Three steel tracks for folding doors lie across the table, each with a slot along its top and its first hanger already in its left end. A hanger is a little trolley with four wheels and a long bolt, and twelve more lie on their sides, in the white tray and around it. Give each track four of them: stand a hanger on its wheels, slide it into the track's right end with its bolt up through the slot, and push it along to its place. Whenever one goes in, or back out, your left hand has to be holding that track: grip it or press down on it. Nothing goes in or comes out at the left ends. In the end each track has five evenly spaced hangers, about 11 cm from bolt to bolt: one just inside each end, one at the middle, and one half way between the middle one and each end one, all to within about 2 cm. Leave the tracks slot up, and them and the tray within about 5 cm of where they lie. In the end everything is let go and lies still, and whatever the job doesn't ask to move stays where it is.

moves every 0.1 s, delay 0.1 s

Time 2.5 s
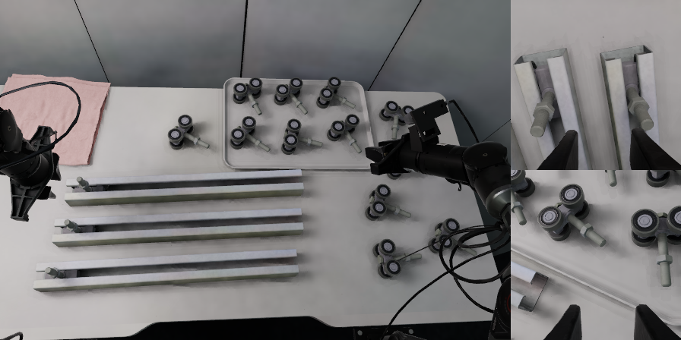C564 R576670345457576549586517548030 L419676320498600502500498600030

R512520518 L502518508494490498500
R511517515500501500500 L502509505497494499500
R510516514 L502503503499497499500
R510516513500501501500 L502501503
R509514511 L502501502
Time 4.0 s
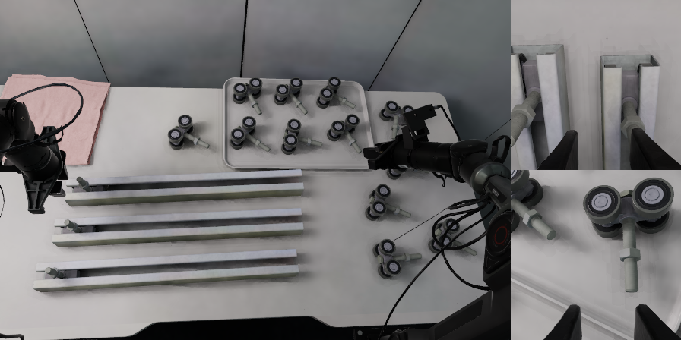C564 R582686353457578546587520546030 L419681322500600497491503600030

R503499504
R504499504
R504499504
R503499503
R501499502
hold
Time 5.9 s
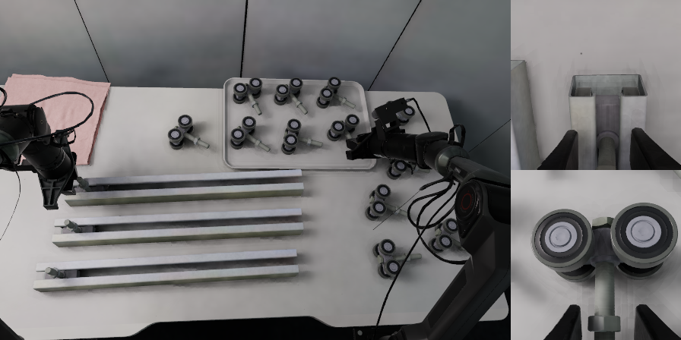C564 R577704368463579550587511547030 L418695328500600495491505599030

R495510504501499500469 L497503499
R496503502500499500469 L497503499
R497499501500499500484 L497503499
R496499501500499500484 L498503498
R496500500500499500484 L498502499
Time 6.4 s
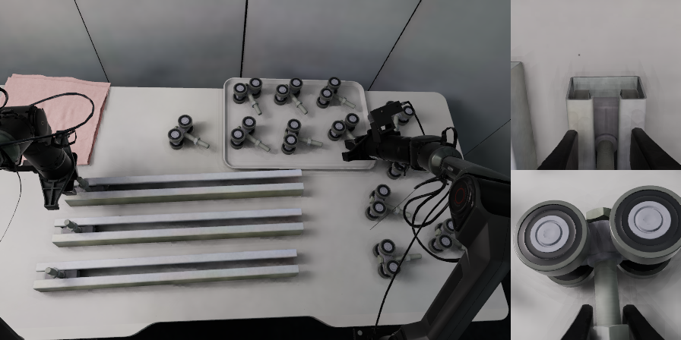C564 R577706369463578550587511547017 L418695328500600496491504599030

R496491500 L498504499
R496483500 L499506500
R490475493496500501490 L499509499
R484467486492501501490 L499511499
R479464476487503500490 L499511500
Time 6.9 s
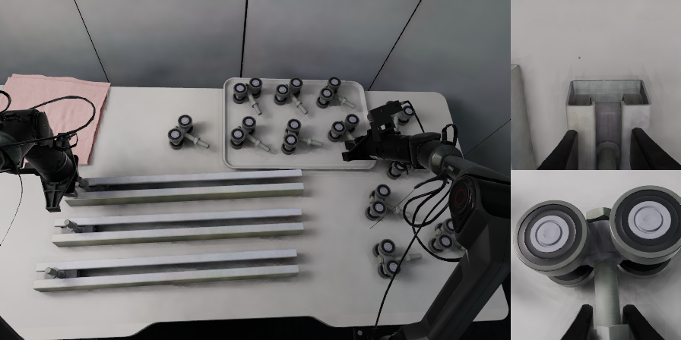C564 R576704367464582545588513546017 L418698328500600496491504599030

R477465469484506499490 L499511500
R485468466484511495490 L499510500
R494471466484514492490 L499511500
R498476466485516491490 L499512499
R498479467486516492490 L499513498
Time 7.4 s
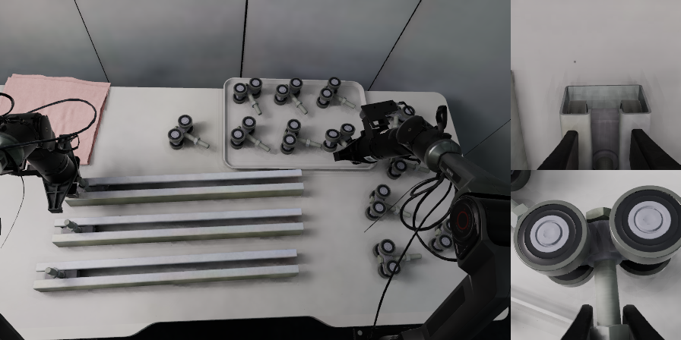C564 R570694353476593526594515531017 L418699329500600497491503600030

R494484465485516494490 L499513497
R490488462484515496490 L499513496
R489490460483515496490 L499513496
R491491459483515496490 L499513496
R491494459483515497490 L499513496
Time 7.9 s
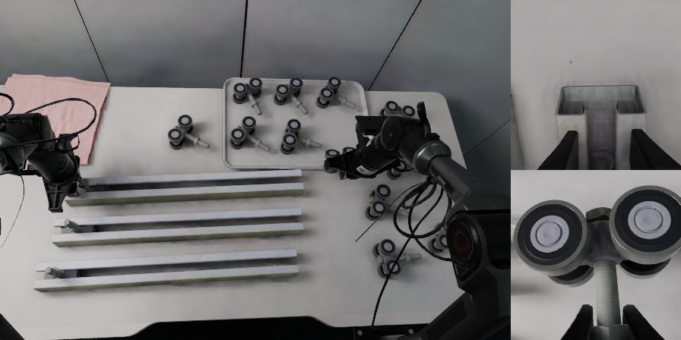C564 R567692336488599504599512507017 L418700329500600498491502600030

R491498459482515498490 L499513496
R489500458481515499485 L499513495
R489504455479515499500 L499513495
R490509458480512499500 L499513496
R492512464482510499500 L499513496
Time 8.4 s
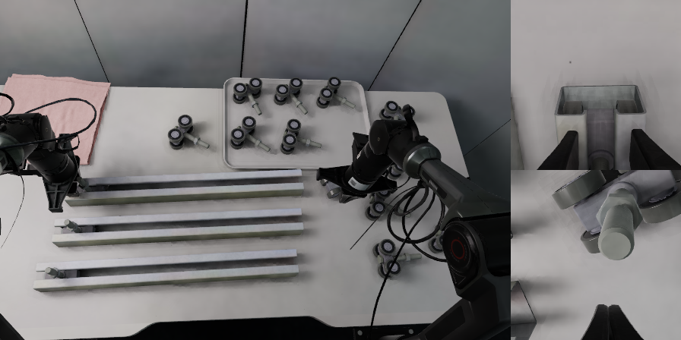C564 R563692322489598483599508485000 L418700329500600498491502600030

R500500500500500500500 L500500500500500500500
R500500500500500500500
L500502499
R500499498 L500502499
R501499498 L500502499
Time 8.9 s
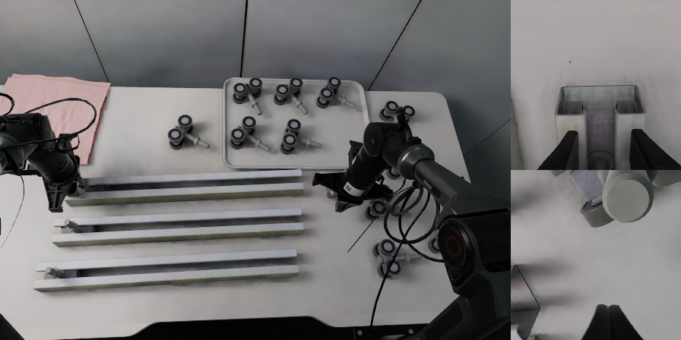C564 R562693320489597479598508483000 L418700329500600498491502600030

R501499498 L500502499
R503494503503496499530 L500502499
R504488507506493498530 L500502499
R506481514511487496519
R508476519515483495500 L500502499
R509479523517481495500 L500502499
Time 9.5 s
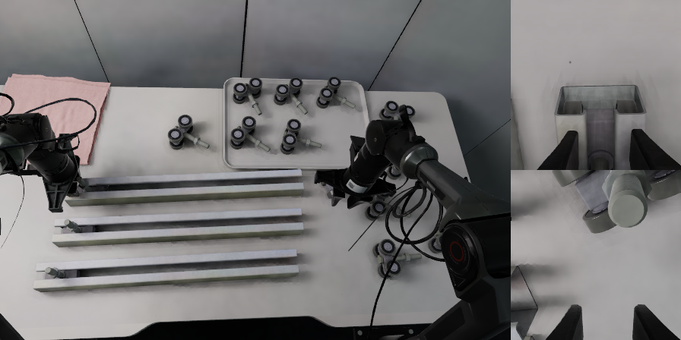C564 R563689323493599486600506494029 L418700329500600498491502600030

R509484523516483496500
R508489521513486497500
R508487521514486498500
R509483523516484498500
R509485519513488498500
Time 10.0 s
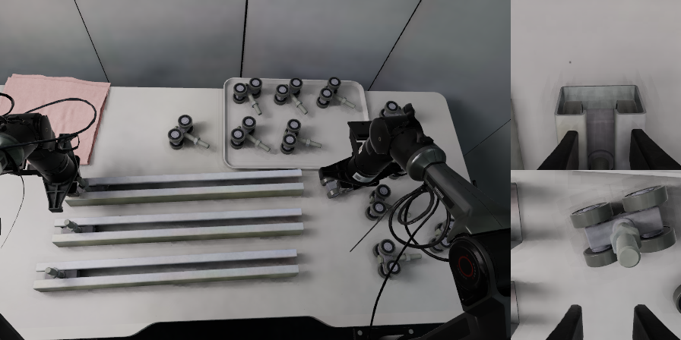C564 R565684332496600505599504517029 L418700329500600498491502600030

R508489513509492498500
R506495506504496498500
R504496503503498499500
R504497502
R504497502
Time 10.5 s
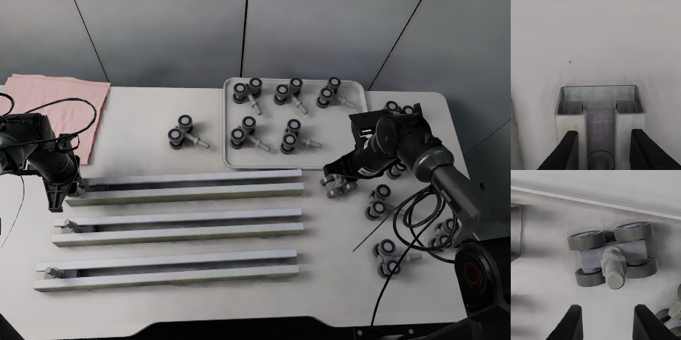C564 R566682335496599511597502523029 L418700329500600498491502600030

R503497501
R503498501
R503498500
R502500500
hold
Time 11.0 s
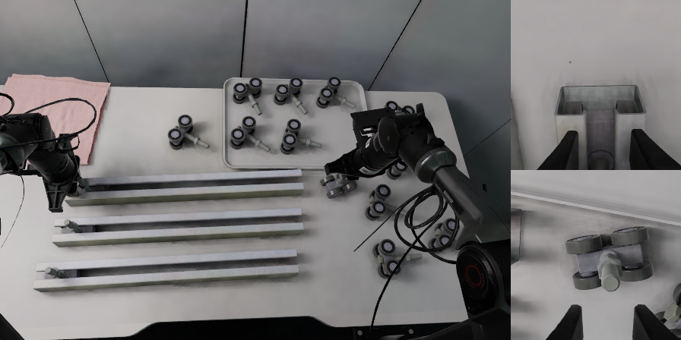C564 R567681336496599513597501524029 L418700329500600498491502600030

hold
hold
R500503503499495500517
R501506507499489500517
R500513510500487500507
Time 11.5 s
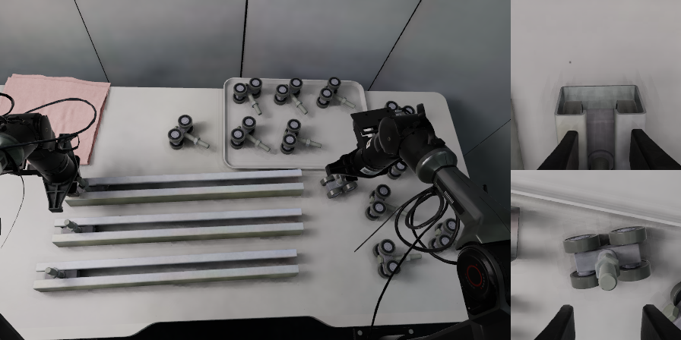C564 R568681336496599512596500529045 L418700329500600498491502600030

R499520511500487501500
R497526510500492501500
R496530507499496501500
R496531503
R497530501
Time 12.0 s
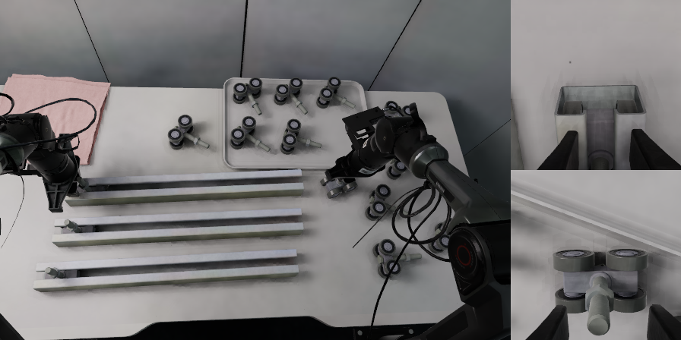C564 R568691339495599512592500540045 L418700329500600498491502600030

R497523501
R497518501
R497512500499501501460
R497508500499501501460
R497506499499501501470
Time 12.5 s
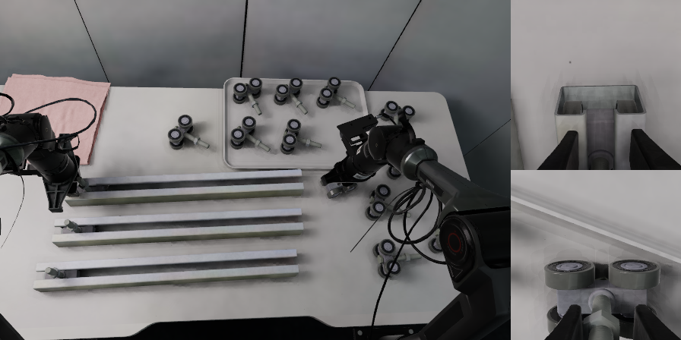C564 R567696340495599512591500540018 L418700329500600498491502600030

R498505499499501501483
R498505499499501501483
R498505499499501501483
R498497499 L500504499
R498489499 L500506498
R498477499499502501490 L500510497499500500500
R498467499499503501490 L499512496
R498466501500503501490 L500512496
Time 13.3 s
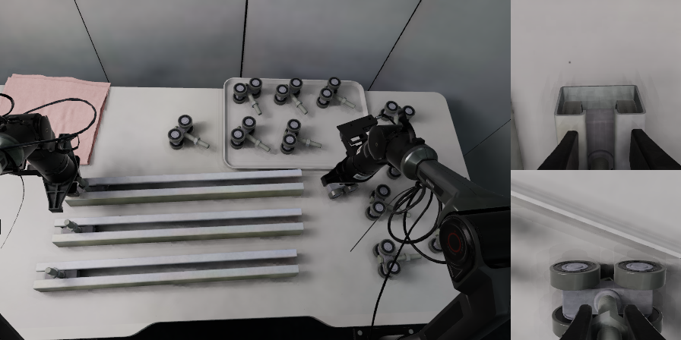C564 R568695338495600508592501540018 L418700329500600499490501600030

R496471502502510501490 L500513495497500500500
R493478501503516500490 L500514495497500500500
R491487496502522500490 L500514495
R490492493502523499490 L499514495497500500500
R493493494502517499490 L499514495497500500500
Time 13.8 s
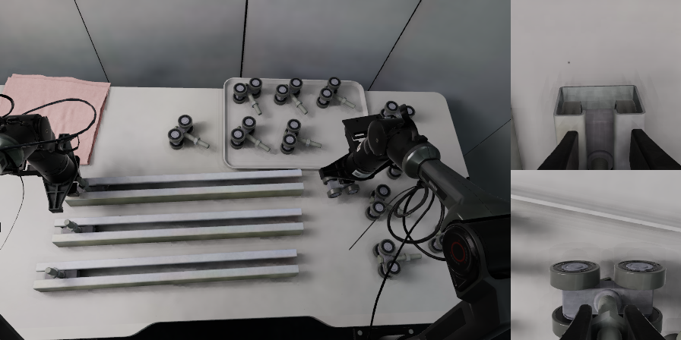C564 R566691335497600507598501518018 L418700329500600499490501600030

R494493497503515499490 L500514495497500500500
R494492500503513500490 L500514495497500500500
R495491500504513500490 L500514495497500500500
R495491500504512500490 L500514495497500500500
R495492500503512499490 L499514495497500500500
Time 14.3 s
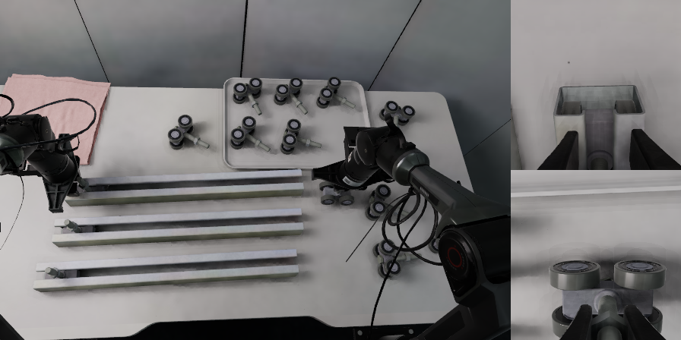C564 R564694332500600506600500498018 L418700329500600499490501600030

R495492500503512499490 L499514495497500500500
R495492500503512499490 L500514495497500500500
R497491501503507500490 L500514495497500500500
R498490504503503500490 L500514495497500500500
R498489505504500500490 L500514495497500500500
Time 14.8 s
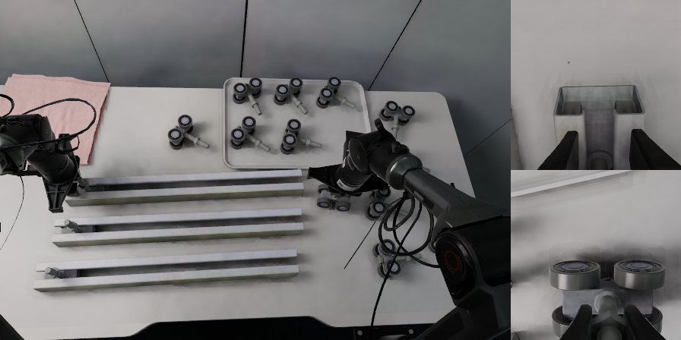C564 R562694330502600506599499485018 L418700329500600499490501600030

R498489505504500500490 L499514495497500500500
R498489505504500500490 L499514495497500500500
R499488505503500500490 L500514495497500499500
R499490505 L500514495497500500500
R499493504 L500514495497501500500
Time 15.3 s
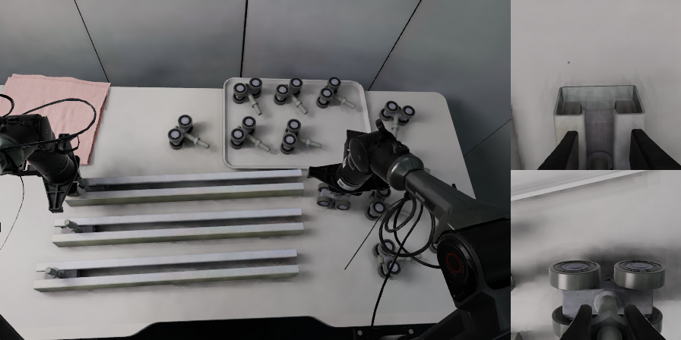C564 R562693331502600508599499485018 L418700329500600499490501600030

R500495502 L499514495497501500500
R500497501 L500514495497500500500
L500514495497500500500
L500514495497500500500
L499514495497500500500
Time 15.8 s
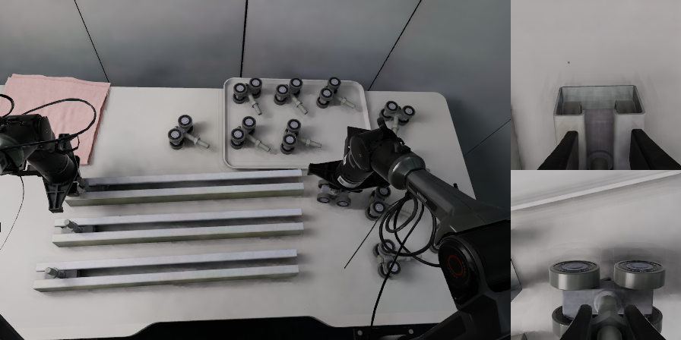C564 R562692332502600509599499485018 L418700329500600499490501600030

L500514495497500500500
R498499500 L500514495497501500500
R496497500 L500514495497500500500
R495495500 L499514495497500500500
R494494500 L499514495497500500500
R495494500 L500514495497500500500
R495495500 L500514495497500500500
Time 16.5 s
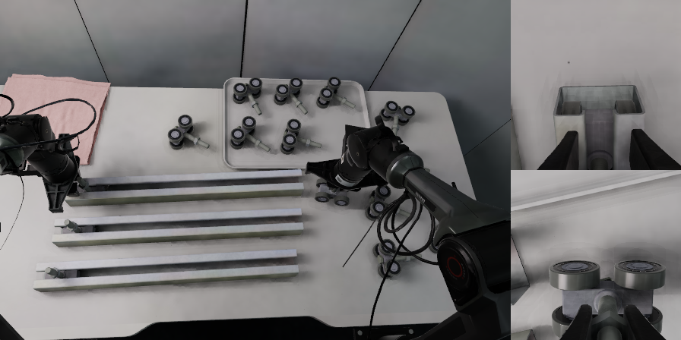C564 R560690332502600509599499485018 L418700329500600499490501600030

R496496499 L500514495497500500500
R497497499 L500514495497500500500
R499498500 L499514495497500500500
L500514495497500500500
L500514495497500500500
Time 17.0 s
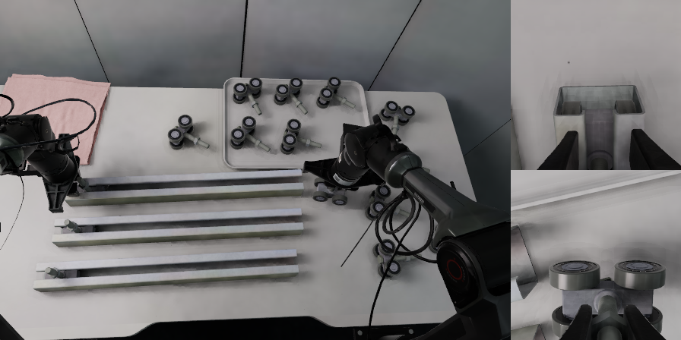C564 R559689332502600509599499485018 L418700329500600499490501600030

L500514495497500500500
L500514495497500499500
L499514495497500500500
L500514495497501500500
R498502502501501500508 L499514495497501500500
R497504504 L500514495497500500500
R497504504 L500514495497500500500
R497506505500502500500 L500514495497501500500
R496509506500503500500 L500514495497500500500
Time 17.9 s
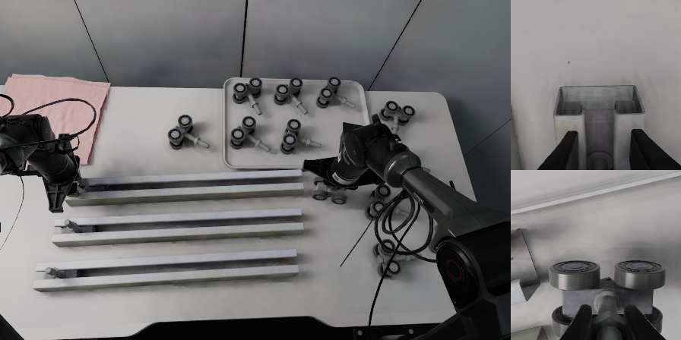C564 R559689333502600509599499484018 L418700329500600499490501600030

R497509505 L499514495497500500500
R497509505 L499514495497500500500
R496509506501502501500 L500514495497500500500
R496508506 L500514495497500500500
R495508507501502501500 L500514495497500500500
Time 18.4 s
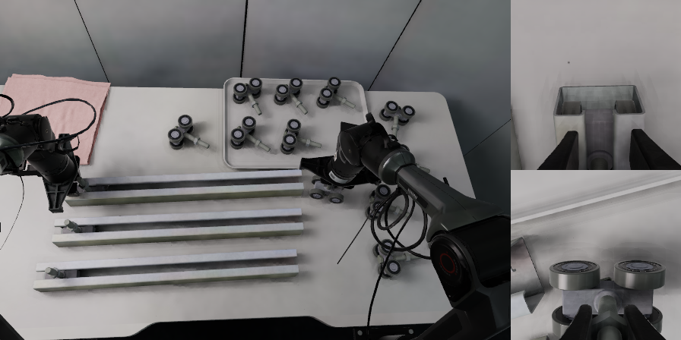C564 R558691334503600509598499481018 L418700329500600499490501600030

R495509507501502500500 L500514495497500500500
R496508506 L499514495497500500500
R496508506501502500500 L499514495497500500500
R496509507501502501500 L500514495497500500500
R496508507 L500514495497500499500
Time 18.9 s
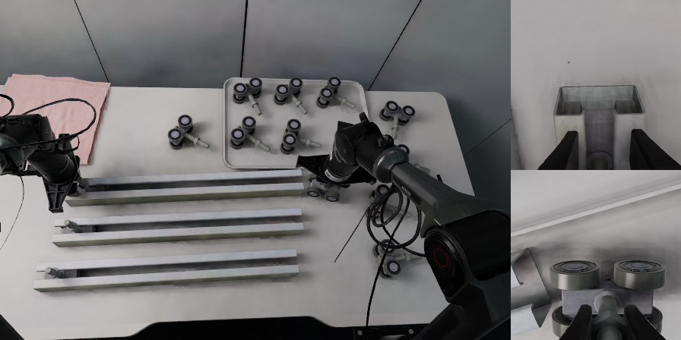C564 R556693336503599510598499478018 L418700329500600499490501600030

R495508506501502501500 L500514495497500500500
R494508506 L500514495497501500500
R492507504 L499514495497501500500
R491506503 L500514495497500500500
R493505502 L500514495497500500500
